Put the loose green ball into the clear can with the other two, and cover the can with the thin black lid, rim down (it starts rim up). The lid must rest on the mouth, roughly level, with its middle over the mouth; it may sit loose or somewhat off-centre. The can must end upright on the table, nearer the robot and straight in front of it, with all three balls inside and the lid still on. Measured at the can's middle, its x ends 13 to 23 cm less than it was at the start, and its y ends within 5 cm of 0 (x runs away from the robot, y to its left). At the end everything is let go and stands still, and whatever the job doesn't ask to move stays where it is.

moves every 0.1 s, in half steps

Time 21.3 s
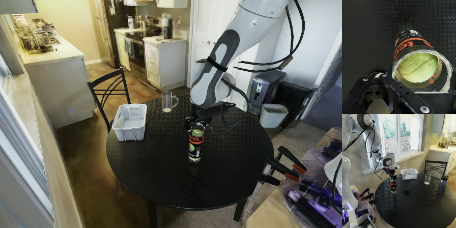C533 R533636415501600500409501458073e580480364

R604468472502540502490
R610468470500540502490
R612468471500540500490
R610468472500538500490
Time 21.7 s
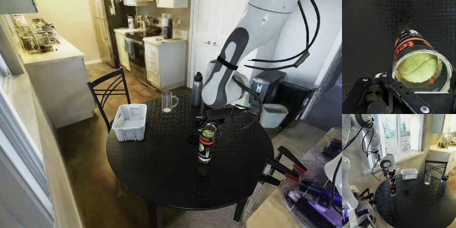C533 R546636414501600500403501476073e584476364

R612470471500530502490
R612472471500522502490
R606474470500516502490
R582474470500510502490
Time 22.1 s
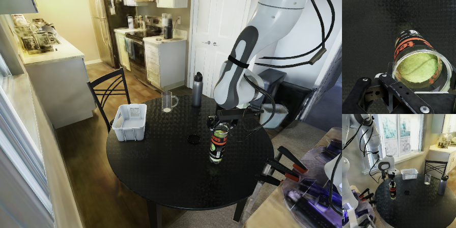C533 R560636413502600500401502488073e588473366

R568480472
R556486473
R550490473
R544490478
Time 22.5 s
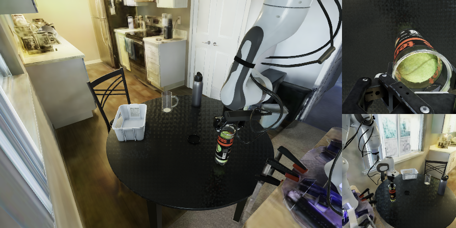C533 R567636411501600500401501490073e591472368

R532494481
R522498482
R516502482
R517504484
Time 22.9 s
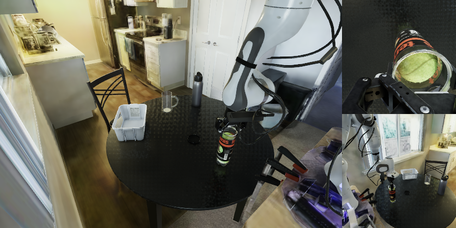C533 R568638411501600500400501490073e592472370

R517508486
R517510488
R515508489
R513504491
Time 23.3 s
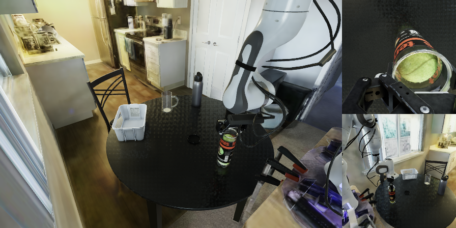C533 R569640410501600500401501490073e592474372

R509498493
R509496493
R509496493
R509496493
R509496493
R509496493
R509496493
R504498496500496502514
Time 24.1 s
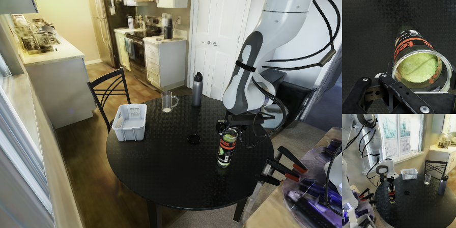C533 R569640410501600500401501490073e592474372

R500500500500498502514
R500492500500498500514
R502484498500498500508
R504468496
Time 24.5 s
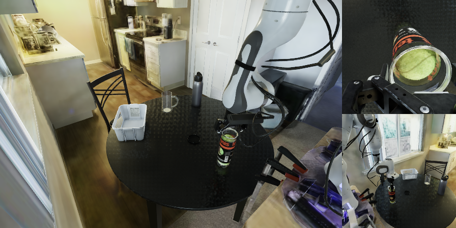C533 R568640411500600500401500490087e592474372

R507450493
R506422499494506503500
R506400501487514507500
R504404518477526514500
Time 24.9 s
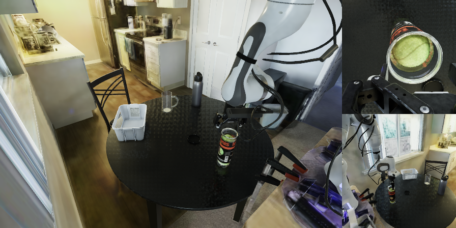C533 R567633414497600499400497493087e595470370

R501416534472534519500
R497444551468538523500
R489468559468538525500
R482492562468538525500
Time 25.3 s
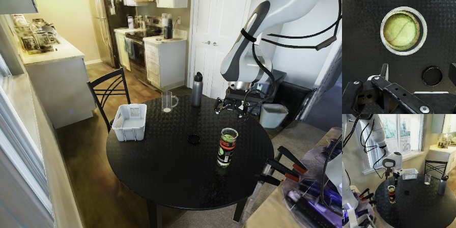C533 R566624424485598489402487514087e605466373

R476508561468538525500
R470524561466536523500
R466534561466536525500
R464542562466536525500
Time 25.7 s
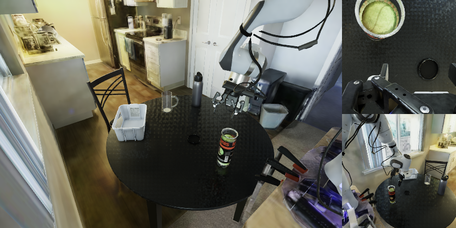C533 R564625435470593480409479536087e608472382

R462548562466538525500
R461552558466538525500
R459554558468538527500
R457556554466540527500
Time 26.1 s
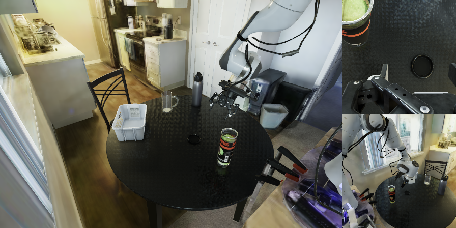C533 R560633445454586476421474556087e610482393

R457558552466540527500
R457560550466540525500
R456562548466542525500
R456566542464542525500
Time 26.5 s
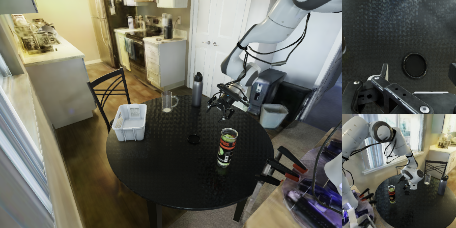C533 R555642453439575476438473574087e614496403

R455568538464542525500
R455572534464540525500
R457572532464540527500
R456574526464542527500
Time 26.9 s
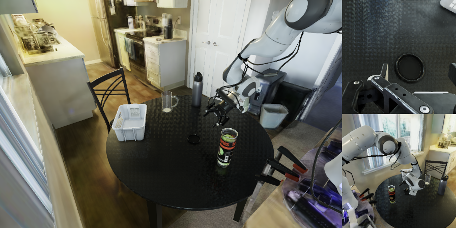C533 R551652458426564480458478588087e618511409

R456574522464542527500
R457576516464542527500
R457576514464540527500
R467552509472528521500
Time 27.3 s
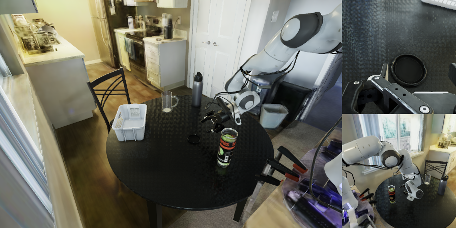C533 R546664460416552489479487597087e622526412

R468548505476524518500
R470540503478522518500
R468534501479520516500
R472530499481516514500
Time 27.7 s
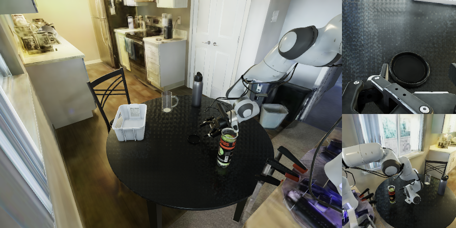C533 R544671461412547495490492599087e624536413

R476526496483510512500
R479520494487506509500
R481514494489504507500
R481512494489504507500
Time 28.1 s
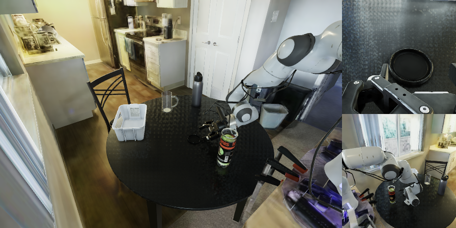C533 R543676461410544498495495600087e625543412

R481510492489502507500
R481510492491502507500
R481510490491502507500
R483504490490500505500e481514494
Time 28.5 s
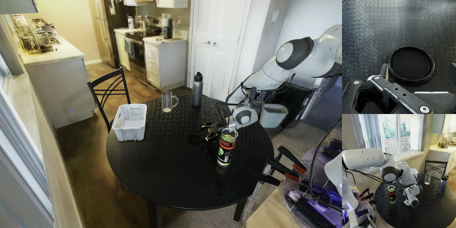C533 R542678461410543499497496600087e625545411

R485500489490500505500e482508496
R487496489492498505500
R487496489492496503500
R489496487494494501500
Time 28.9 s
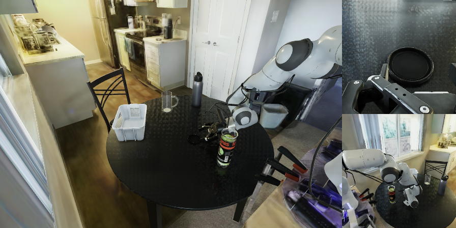C533 R541679462409541500499497600087e624547411

R489498485494494501500
R491498487494494501500
R493498491494496501500
R498498496
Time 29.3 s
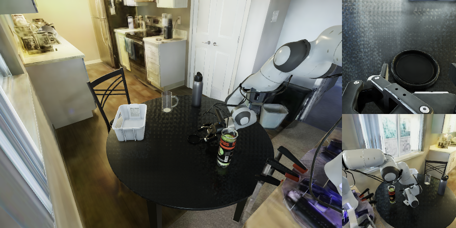C533 R540679460409540497497499600087e622547411

hold
R504498502
R504498500
hold
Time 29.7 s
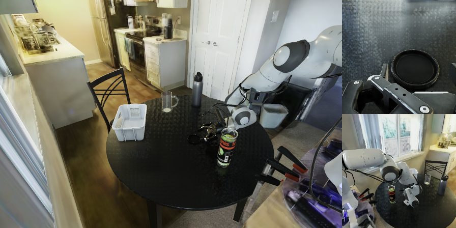C533 R540679460409540497497500600087e622547411

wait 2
R494506499
R484516500
R476526500
R468534499
R464534499
R464532499
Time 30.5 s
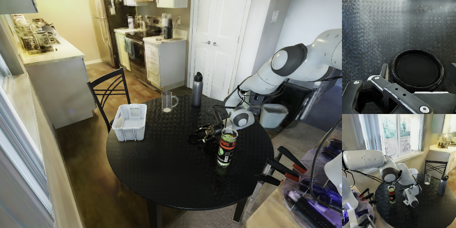C533 R538681459409540496496501600087e620550409

R472524503e472530485
R474520506e475526486
R477518508
R483514508
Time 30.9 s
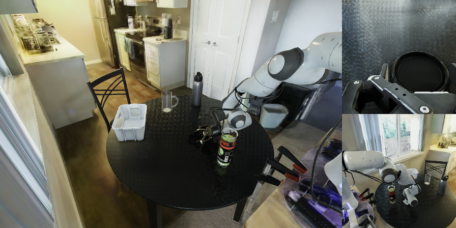C533 R534683459408540496496501600087e617553408

R482514506
R484514505
R482516506
R482516504
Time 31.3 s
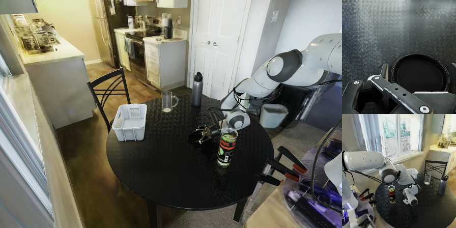C533 R532683459408540496496501600087e616554407

R484514503e479514488
R488514505e481512490
R492512505
R494510505
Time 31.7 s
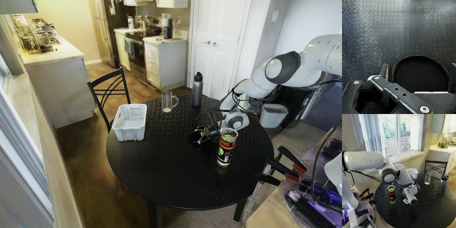C533 R531684459408540496496501600087e614555406

R496510504
R498510504
R498510502
R498508500
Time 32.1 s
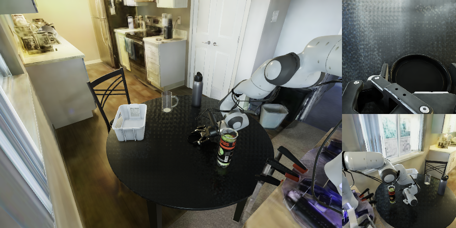C533 R530685460408540497496500600087e614556406

R498504500
hold
R502504498
R502504498
R502504498
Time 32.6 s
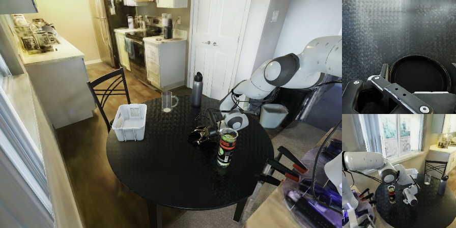C533 R530685460408540497497500600087e614556406

R502504498500500498460
R502504498500500498460
R502504496500500498460
R504504496500500498460
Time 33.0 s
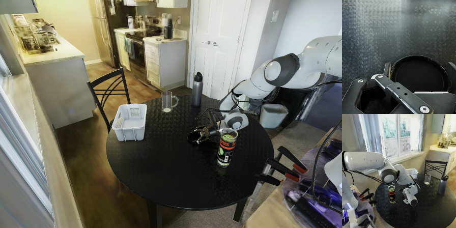C533 R530684460408539497497500600081e614556406

R504504496500500498460
R504504496500500498460
R504504496
R504504496
R504504496
R504504496
R504488496502500498490
R504472498506498497490
R508452501518490500490
R513434505530482503490
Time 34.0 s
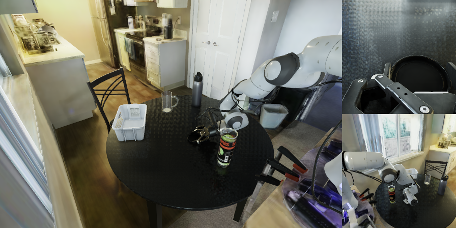C533 R530683461408540497495497600081e614555406

R518426504541476506490
R522422500547470510490
R527424491549468513490
R531428485549466513490
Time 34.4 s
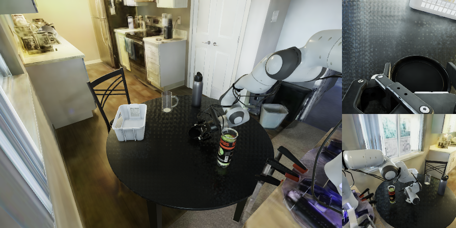C533 R531676463408538495485476596081e614550408

R532432481550466515490
R532432479552466515490
R532432475552466517490
R532432473552466517490
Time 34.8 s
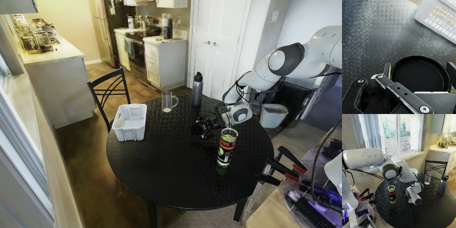C533 R535671463406534490474453584081e617547409

R534432473552466517490e524444516
R534432473552468517490
R533432471552468517490
R533434469552468519490
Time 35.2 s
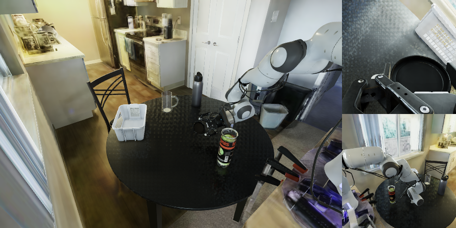C533 R538666462406530486469435569081e619544410

R535434467552468519490
R537434466552468521490
R539434466552470521490
R539434466550470523490
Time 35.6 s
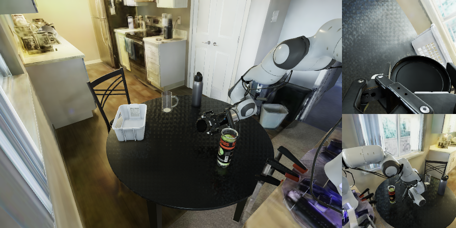C533 R541660459406526479467417544081e622541412

R537434464550470523490
R537436464553470525490
R537436462553472525490
R537436462553472525490
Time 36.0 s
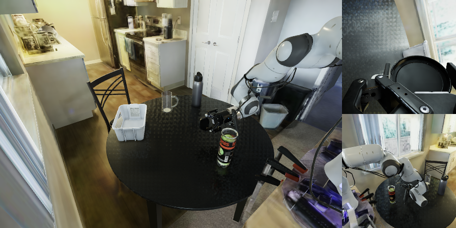C533 R545655457406522473472406519081e624539412

R539436462553472527490
R539436462551472527490
R539436462551472527490
R538436460551474529490
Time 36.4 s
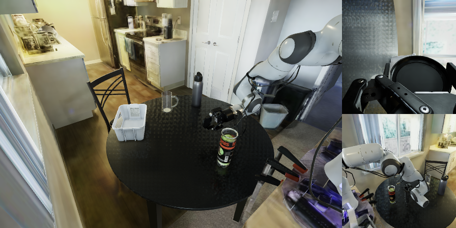C533 R549650454407518467482402495081e627537413

R538436460553474529490
R538436460553474531490
R538436460551474531490
R538436460551474533490
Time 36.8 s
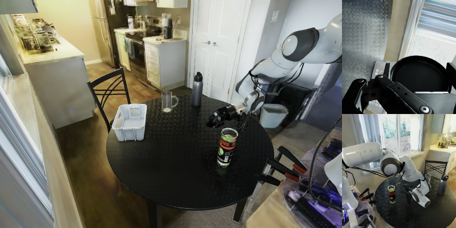C533 R553646450409515461496404471081e629535413

R538436458551474533490
R538438458552476535490
R536436458552476535490
R536436458552476535490
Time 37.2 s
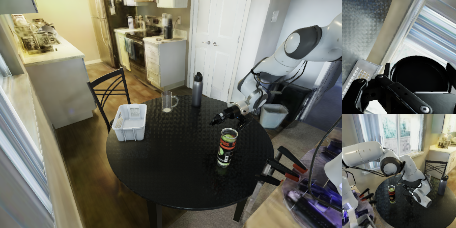C533 R557641447412513454513414451081e631533414

R536436458550478538490
R534434459550478540490
R534434457550478540490
R534434457550478541490
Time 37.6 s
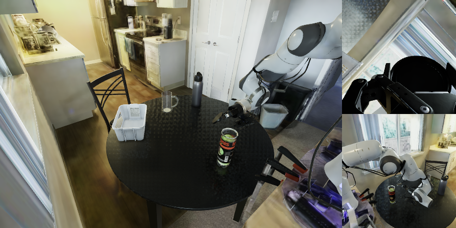C533 R561637443415511448530430436081e633531414

R534434457550478541490
R534434457548480542490
R534434457548480544490
R536434454548480544490
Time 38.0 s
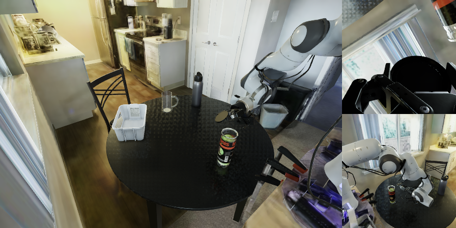C533 R565633439418509443547451426081e636528414

R536436454548480546490
R536436454548480546490
R538434450546480546490
R537432448546482546490
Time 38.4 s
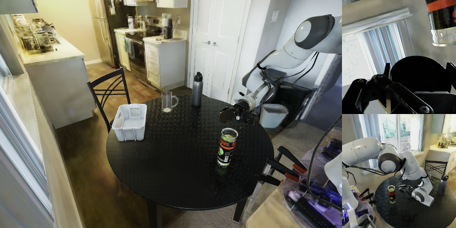C533 R569629435422507438558473423081e638526414

R541432442540484540490e557436491
R540432436533486535490e563430488
R532442437517492535490
R524458439503496536490
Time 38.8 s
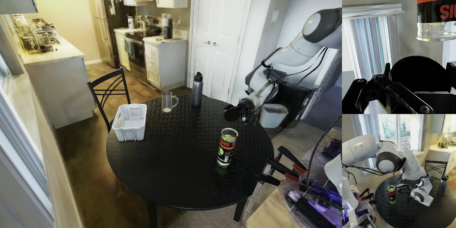C533 R573624430425504434565492425081e643522413

R514472440493498537490
R509480441489498537490e562554494
R505486449489498537490e564564492
R504484461491500535490
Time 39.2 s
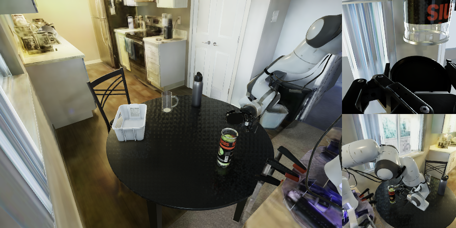C533 R574624421425489435566493425081e649528413

R508480479495500529490
R511478487498500526490
R509476489498498524490e541542488
R507476487500496524490e541542488
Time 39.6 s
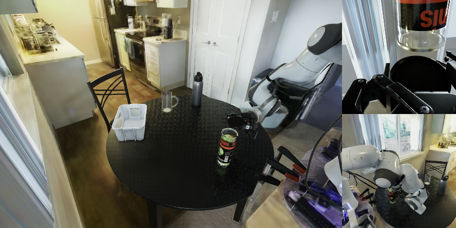C533 R574625418425481437565493425081e652535412

R507476489498498524490
R507476491498498522490
R509478493498498520490
R508476497500498518490
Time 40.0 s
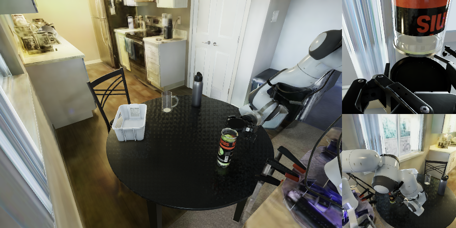C533 R574626416426474438566495425081e655540411

R508474501503498514490
R508472503505498512490
R509470505505496512490
R509468505505496512490
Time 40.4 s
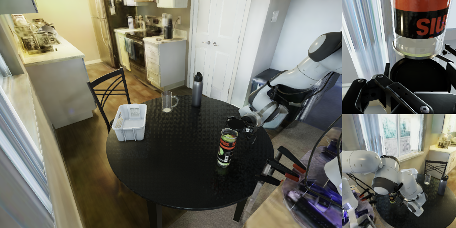C533 R574626415427472438566496425081e655542411

R509470505505496512490
R508476503505498508490
R506486501503500506490
R504492500
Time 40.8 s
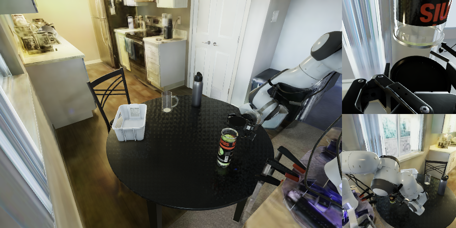C533 R575623416429470437567499425081e657542410

R502498496
R497500494
R495502494
R496500496
